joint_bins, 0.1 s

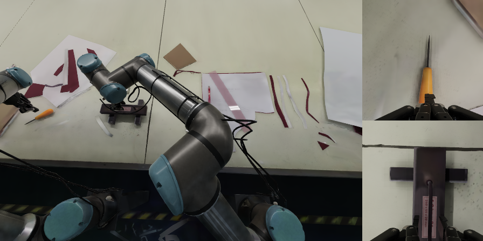R joints 134 -38 49 -101 -90 -45, 494 318 87, 0 0 -100, -100 0 0, 33. L joints 122 -62 93 -121 -90 85, 464 800 70, 0 0 -100, 79 61 0, 0. Camera 114 -17 782, 40 2 -92, 3 -100 0

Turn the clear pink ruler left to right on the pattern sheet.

128 127 127 130 128 128 199 128 128 128 128 128 128 0
